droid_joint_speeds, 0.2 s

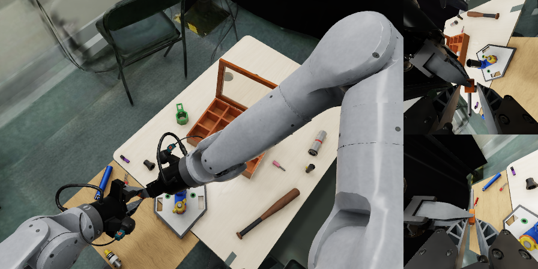R joints -164 52 119 -117 144 -8 8, 340 9 201, 23 73 -64, 27 -68 -68, 10. L joints 30 -27 2 -120 15 -1 -25, 347 24 201, 27 -69 -67, -49 50 -71, 30. Camera 91 -19 902, 41 -23 -88, -48 -88 0

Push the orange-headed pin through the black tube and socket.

[0.00, 0.00, 0.00, 0.00, 0.00, 0.00, 0.00, 1.00, 0.00, 0.00, 0.00, 0.00, 0.00, 0.00, 0.00, 1.00]
